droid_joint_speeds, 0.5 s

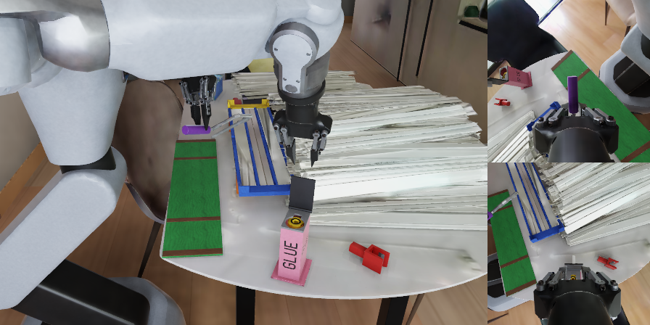R joints -111 -20 82 101 50 -42 -65, 456 -264 236, 16 40 -90, 92 -39 0, 31. L joints 118 42 -91 -137 -44 30 36, 272 -6 195, 7 -43 -90, -76 56 -33, 21. Camera 300 -928 604, 7 87 -48, 100 -7 1

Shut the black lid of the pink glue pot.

[0.08, -0.38, -0.45, 0.01, 0.45, 0.14, 0.50, 0.66, -0.45, -0.24, 0.53, 0.17, 0.04, 0.10, 0.75, 0.95]
